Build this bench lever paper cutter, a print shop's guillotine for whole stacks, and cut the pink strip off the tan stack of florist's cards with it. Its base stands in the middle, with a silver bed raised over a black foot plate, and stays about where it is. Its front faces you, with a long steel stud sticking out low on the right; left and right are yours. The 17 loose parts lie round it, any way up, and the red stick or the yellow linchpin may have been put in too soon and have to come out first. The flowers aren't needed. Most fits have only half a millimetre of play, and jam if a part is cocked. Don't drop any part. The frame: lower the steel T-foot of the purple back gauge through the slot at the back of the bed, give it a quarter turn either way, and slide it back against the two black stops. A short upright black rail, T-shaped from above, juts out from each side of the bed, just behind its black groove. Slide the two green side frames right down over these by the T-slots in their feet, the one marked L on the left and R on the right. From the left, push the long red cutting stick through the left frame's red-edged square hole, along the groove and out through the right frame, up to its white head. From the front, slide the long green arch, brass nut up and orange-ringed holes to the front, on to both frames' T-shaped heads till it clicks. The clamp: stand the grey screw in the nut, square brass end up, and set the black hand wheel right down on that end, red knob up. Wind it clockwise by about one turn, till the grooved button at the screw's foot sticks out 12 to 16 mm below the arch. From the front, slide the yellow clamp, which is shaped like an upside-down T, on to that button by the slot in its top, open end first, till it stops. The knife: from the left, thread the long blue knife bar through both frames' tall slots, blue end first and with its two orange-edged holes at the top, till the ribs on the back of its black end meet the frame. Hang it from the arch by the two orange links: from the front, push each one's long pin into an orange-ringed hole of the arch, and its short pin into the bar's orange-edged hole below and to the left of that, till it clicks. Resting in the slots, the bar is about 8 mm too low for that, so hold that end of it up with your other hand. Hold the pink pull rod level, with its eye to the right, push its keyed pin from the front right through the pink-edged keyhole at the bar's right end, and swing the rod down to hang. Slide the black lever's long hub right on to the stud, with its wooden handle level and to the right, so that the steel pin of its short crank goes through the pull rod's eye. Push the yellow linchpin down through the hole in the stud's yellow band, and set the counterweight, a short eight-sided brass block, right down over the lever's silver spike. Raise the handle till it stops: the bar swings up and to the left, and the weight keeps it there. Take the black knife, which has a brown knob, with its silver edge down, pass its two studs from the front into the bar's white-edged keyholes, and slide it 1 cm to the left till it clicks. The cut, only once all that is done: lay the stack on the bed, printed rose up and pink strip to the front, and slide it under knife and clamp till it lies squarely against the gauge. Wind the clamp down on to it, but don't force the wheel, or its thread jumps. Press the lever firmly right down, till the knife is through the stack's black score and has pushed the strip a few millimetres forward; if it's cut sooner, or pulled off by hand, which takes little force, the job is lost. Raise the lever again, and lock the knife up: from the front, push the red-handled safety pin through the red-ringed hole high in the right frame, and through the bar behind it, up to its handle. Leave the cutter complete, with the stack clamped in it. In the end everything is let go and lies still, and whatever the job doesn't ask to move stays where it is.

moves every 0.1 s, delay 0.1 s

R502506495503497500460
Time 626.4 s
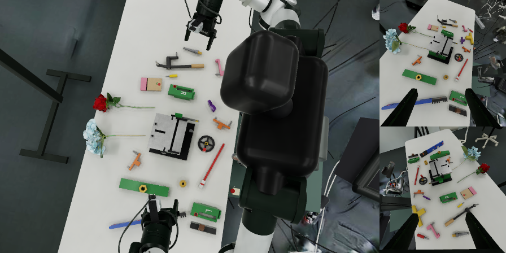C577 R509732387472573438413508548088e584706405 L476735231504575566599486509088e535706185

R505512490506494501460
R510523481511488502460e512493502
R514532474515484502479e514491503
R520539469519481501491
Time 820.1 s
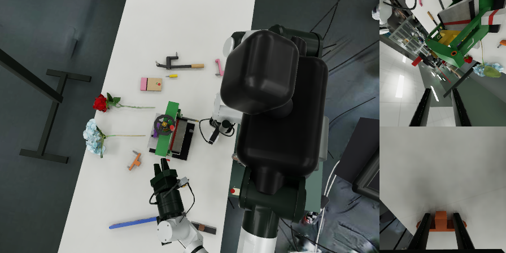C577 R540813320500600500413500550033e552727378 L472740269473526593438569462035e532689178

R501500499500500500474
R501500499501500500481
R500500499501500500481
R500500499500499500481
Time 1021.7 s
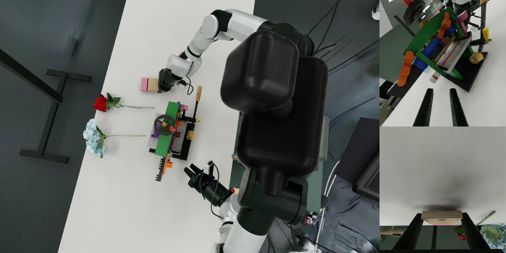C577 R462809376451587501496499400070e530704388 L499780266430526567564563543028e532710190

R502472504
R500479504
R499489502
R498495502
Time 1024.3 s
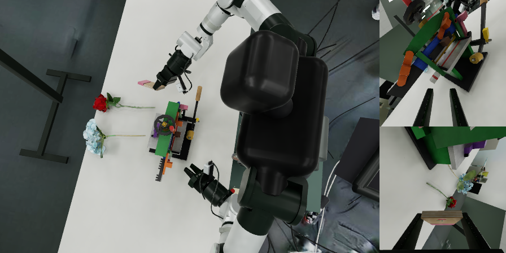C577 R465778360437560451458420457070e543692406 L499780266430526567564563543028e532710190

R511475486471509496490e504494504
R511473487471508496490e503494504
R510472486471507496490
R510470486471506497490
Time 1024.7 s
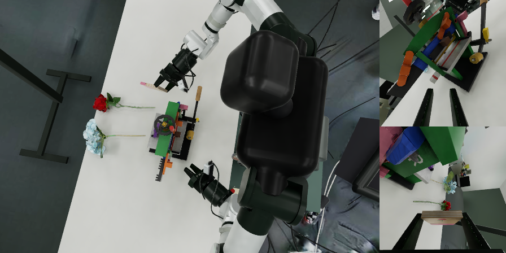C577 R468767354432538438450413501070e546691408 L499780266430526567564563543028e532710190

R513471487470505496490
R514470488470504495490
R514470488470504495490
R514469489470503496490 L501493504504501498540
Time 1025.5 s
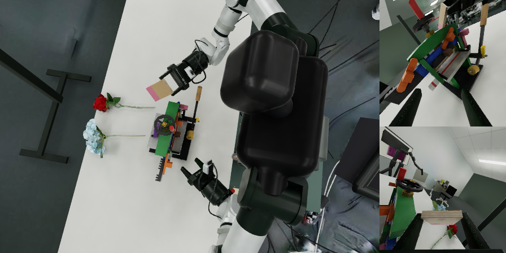C577 R478739345427486433445455570070e551694409 L500772270435521573572548550077e529707189

R518471489469497495490 L508458524525509485500
R519472489469497495490 L508456525525509486500
R519472489469496495490 L507456524525509486500
R520474488470494495490 L507456524525508485500
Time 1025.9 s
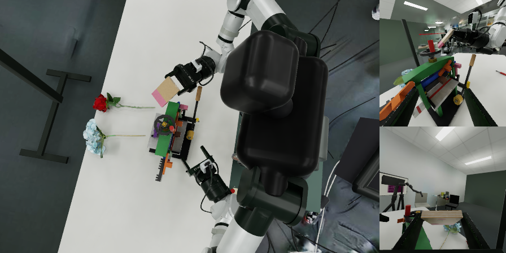C577 R485726340428463442440493579070e553698408 L503755281448504585585510551084e523703188

R521476487470493494490 L507456524525508486500
R522478486470491494490 L508456524525508486500
R523479486470491493490 L508456525526508485500
R523478487471490494490 L508455525526509485500
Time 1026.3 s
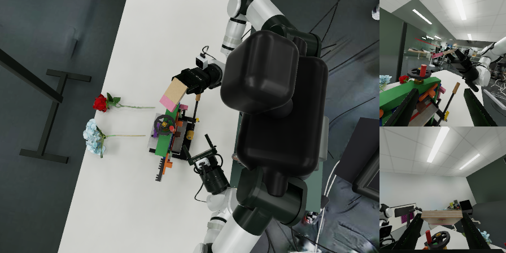C577 R493716336430446454432531567070e554703405 L506737290456482588588473538084e518704191

R523478487471489494490 L508455525526509485500e497515513
R522478488472488495490 L507456524525508485500e500518516
R523478489472488495490 L506457523525507486500
R519481491476490496490 L505463519522506488500
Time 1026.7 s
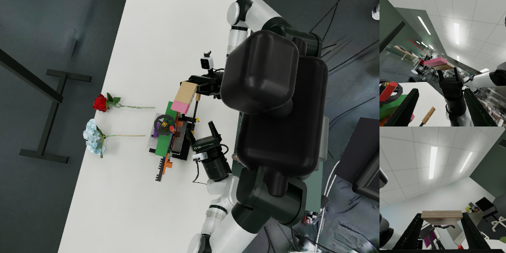C577 R502707331432435467427558536070e555708402 L509719301460459582582444512084e516709197

R516485492480491497490 L504468517518505490500
R512490495486494498490 L503478511512504493500
R508493497491496498490 L502485507509502495500
R504497498495498499490e508505498 L500493503504501498500
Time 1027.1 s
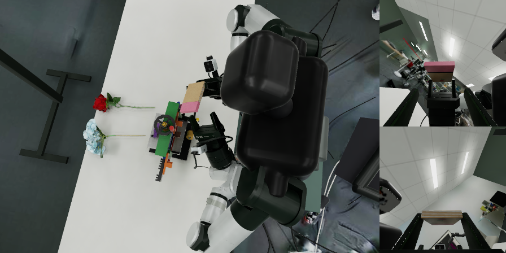C577 R507701328432430476427567513070e555712399 L511708306459447574574433492084e515715204

R502499499e508504499 L500497501
hold
hold
hold
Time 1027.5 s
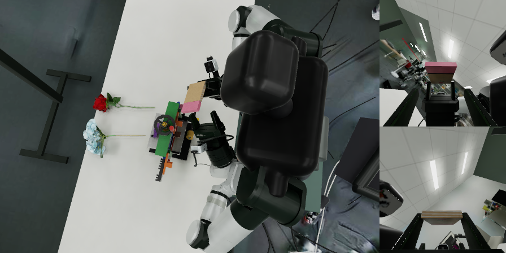C577 R508700328432430478427568510070e557713398 L511706307459445573573432490084e515716205

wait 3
L496496505
L492492510
L490487515500499501500
L489485518
L490485516
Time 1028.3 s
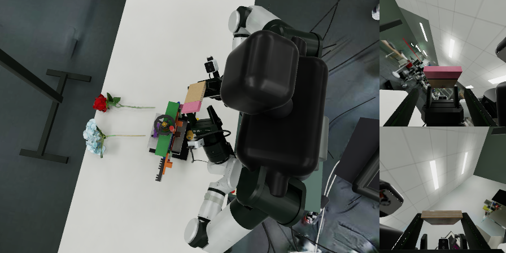C577 R508700328432430478427568510070e557713398 L507703312459446573573432492084e513716207

L492487514
L495491511
L496493508
L498496504
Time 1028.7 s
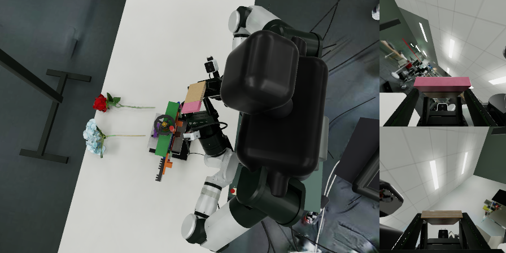C577 R508700328432430478427568510070e557713398 L504699317459446573573433492084e511717211

L500498501
L501499500500500500460
L501500501500500500460
L500500501500500500460
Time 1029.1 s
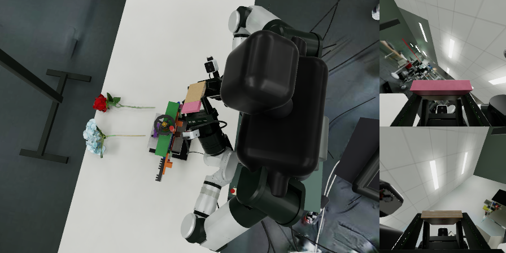C577 R508700328432430478427568510070e557713398 L504698317459446573574433491070e511717211

L500501500500500500460
L500501500500500500460
L500501500500500500460
hold
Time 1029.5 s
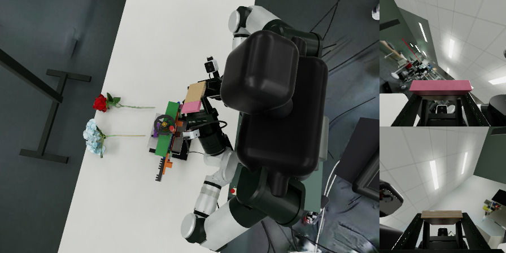C577 R508700328432430478427568510070e557713398 L504698317459445573574433491069e511717211

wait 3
R501500500500500500514
R501500500500500500510
R500500500500500500508
hold
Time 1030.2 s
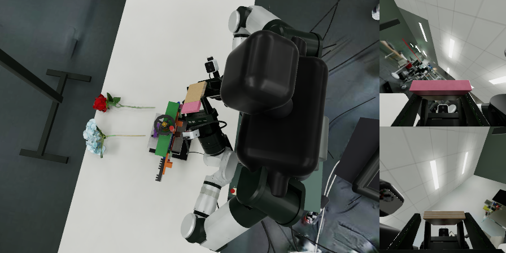C577 R508700328433430478427567510079e557713398 L504699317459446573574433492069e511717211

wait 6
R506506502
R511511504
R519520506
R524525508
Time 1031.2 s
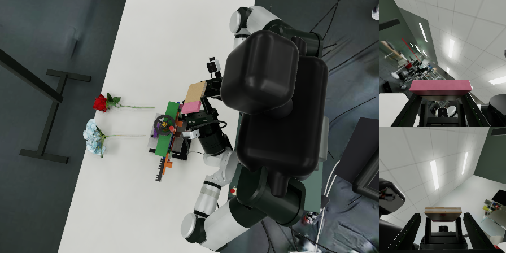C577 R511703329433430478427567510079e559714398 L504698317459446573574433492069e511717211

R520522506e524507499
R514516504e523506499
R506508503
R502503501
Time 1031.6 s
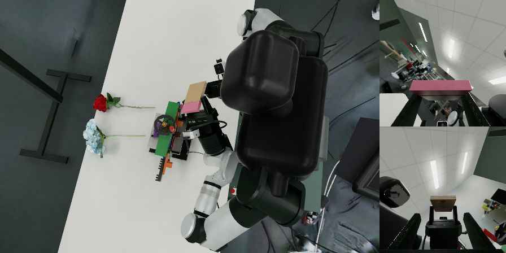C577 R518710331432430477427568510079e566716397 L504698317459446573574433492069e511717211

hold
hold
L500506498497500502490
L500512495493501505490
L499524489485502512490
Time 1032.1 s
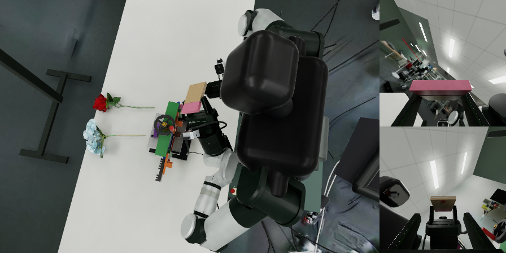C577 R518711331432430478427568510079e566717397 L504700317460447575575434493069e510715210

L499532485480503517490
L498538486477504518490
L498540488476506519490
L499540494475507519490
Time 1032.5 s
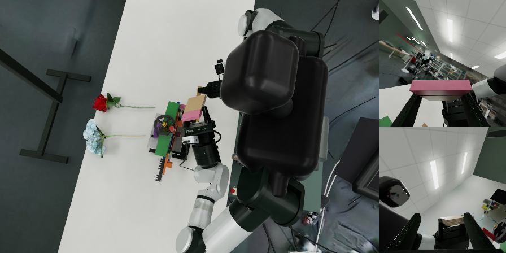C577 R518711331432430478427568510079e566717397 L504713312475463589588452505069e507705201

L500541500475508518490
L504540505476511517490
L505540506476512517490
L506539506477513517490
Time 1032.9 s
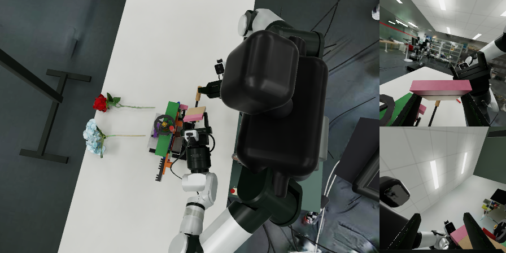C577 R518711331432430478427568510079e566717397 L506730312494493600597477504069e502696199

L507539506477513516490
L505538505478514517490
L505535504479514517490
L502533503480514519490e488496514
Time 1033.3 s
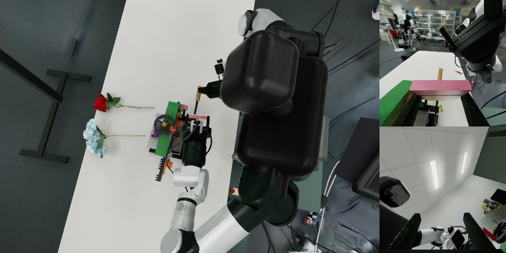C577 R518711331432430478427568510079e566717397 L509747314512527596599500488069e496691203

L500529503481514518490
L498525502482515519490
L496523501483515520490
L497520501484516521490
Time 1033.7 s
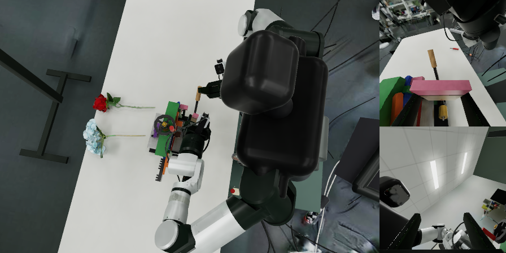C577 R518711331432430478427568510079e566717397 L510760314520557580591519464069e492691210

L497518500485517521490
L498513499486517521490e485492528
L499511497487518522490
L498507497488519522490
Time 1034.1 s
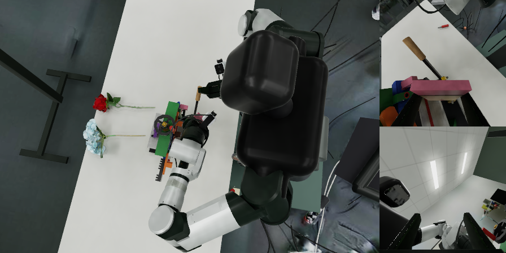C577 R518711331432430478427568510079e566717397 L509767313516578560571534438069e487689220

L497505497488519522490
L496503497489519522490
L496503496490520522490
L494505495489519522490
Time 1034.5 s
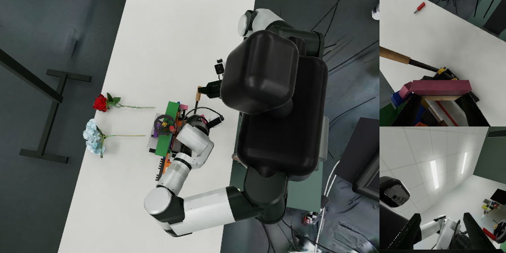C577 R518711331432430478427568510079e566717397 L508770312503590543538539416069e483686232

L493506494488519522490
L492510492487519521490e502509525
L491514489486518521490e505516522
L490518486486514521490
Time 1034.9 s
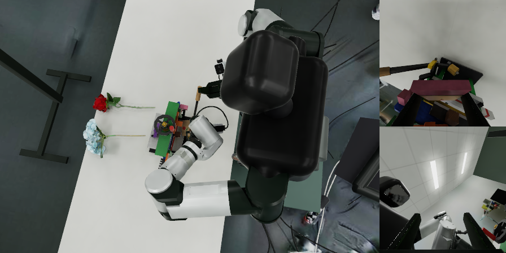C577 R518711331432430478427568510079e566717397 L505773308483595528501528404069e483687244

L488519485486513521490
L484516486487510519490
L481511488490507518490
L484506492493504513490e507515505
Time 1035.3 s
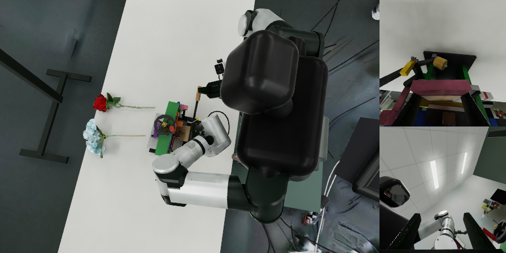C577 R518711331432430478427568510079e566717397 L501780303461591515480507402069e485692253

L489504494496502509490e506514498
L495502498499499504490
L498501499
hold
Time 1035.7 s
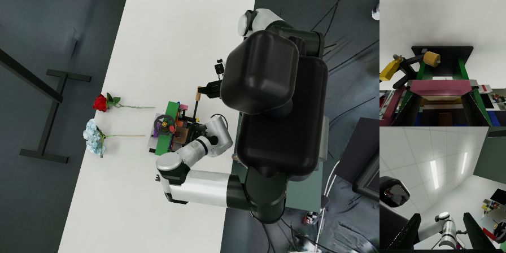C577 R518711331432430478427568510079e566717397 L497781301452587512476500403069e487696255

hold
L498499500
L498499500
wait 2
L498500500
L497501500
L497502500
L498502500
L498502500e502506493
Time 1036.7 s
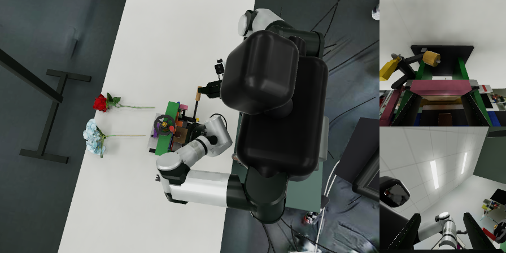C577 R518711331432430478427568510079e566717397 L496782301451587512477500403069e487696255

L497503500e502508492
L497503499
L497502500
L498501500
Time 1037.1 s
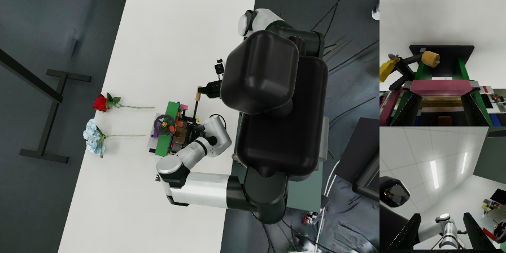C577 R518711331432430478427568510079e566717397 L496783301451587511477500403069e488698253

L497502500
L497502500
L498501500e502506493
L498502499e503507493
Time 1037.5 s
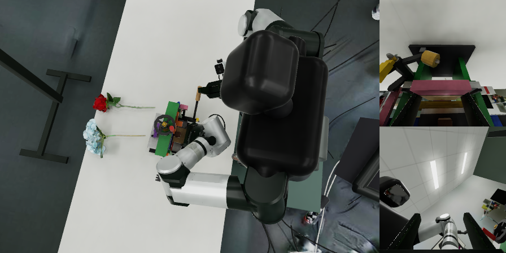C577 R518711331432430478427568510079e566717397 L495783301451587512477500403069e488698252

L498502499
L497502500
L498502501
L498501501
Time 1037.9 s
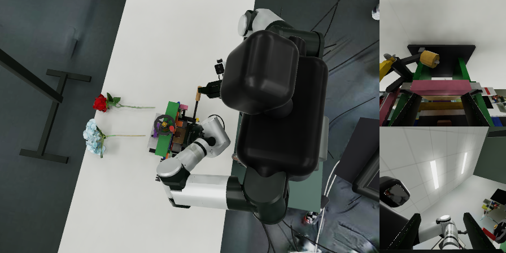C577 R518711331432430478427568510079e566717397 L494784301451587511477500403069e488700251

L498501501
L497500501
L497500501e501504495
L496500501e501504494
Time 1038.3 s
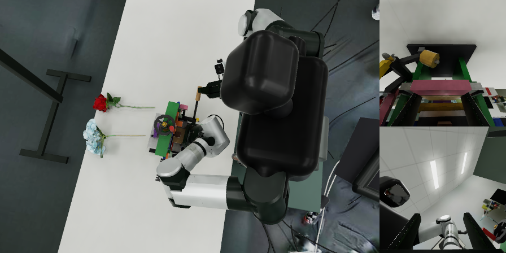C577 R518711331432430478427568510079e566717397 L494784301451587511477500403069e489700251

L496500500
L496500500
L498500500
L498500500
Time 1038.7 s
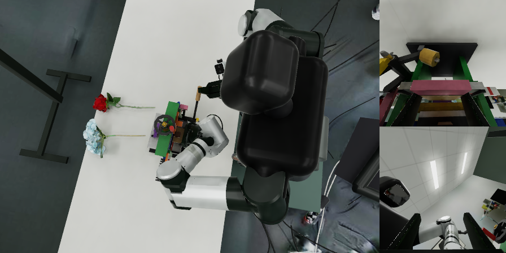C577 R518711331432430478427568510079e566717397 L493784302451587512477500403069e489701249

L497500500
L496500500
L496500500
L496500500
L496500500
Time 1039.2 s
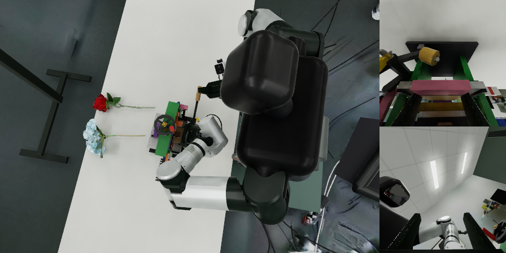C577 R518711331432430478427568510079e566717397 L492784302451587512477500403069e489701249

L495500500
L496500500
L498500500
Le501503497
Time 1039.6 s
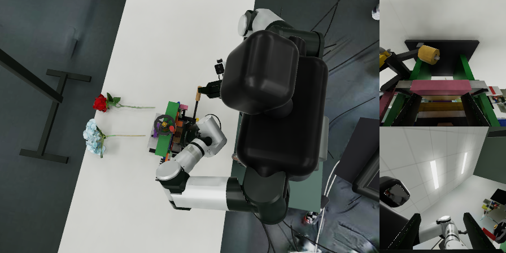C577 R518711331432430478427568510079e566717397 L491784302451587512477500403069e488700249

Le501503497
hold
hold
hold
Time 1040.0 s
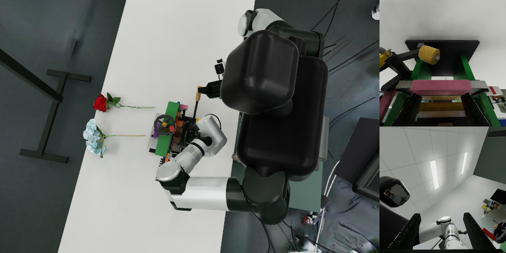C577 R518711331432430478427568510079e566717397 L491784302451587512477500403069e489701249

hold
L499500499500500500514
L499500499500500500514
L500500500500500500512
hold
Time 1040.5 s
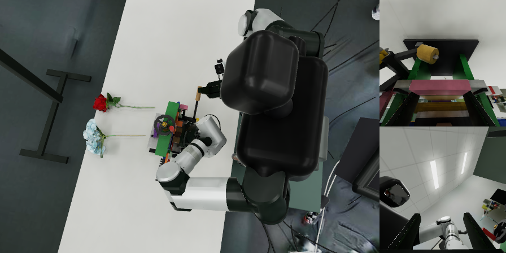C577 R518711331432430478427568510079e566717397 L490784302451586511477500403081e489701248

hold
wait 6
L509499498499500498500
L518499496499500496500
L527498495499501493500
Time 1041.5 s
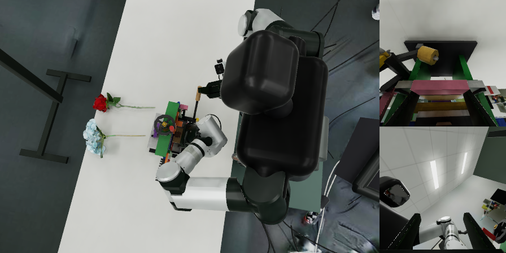C577 R518711331432430478427568510079e566717397 L492784301452587511477499403082e489701248

L530498493498500492500
L528497493498500492500
L526498494499500493500
L515503497499500496500
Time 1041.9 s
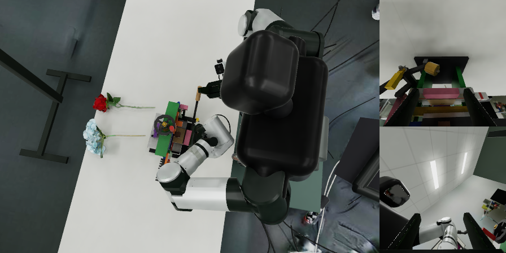C577 R518711331432430478427568510079e566717397 L504783299462592509476500403082e489702248

L506508498
L501506499500500499460
L501503499500500499460e498496503
L499501499500500500472e498496504
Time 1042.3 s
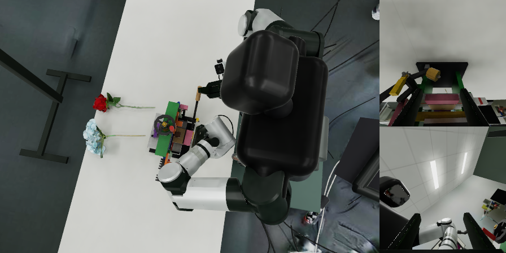C577 R518711331432430478427568510079e566717397 L507785298465593508477500403059e490703248

L499500499500500500491
hold
hold
hold
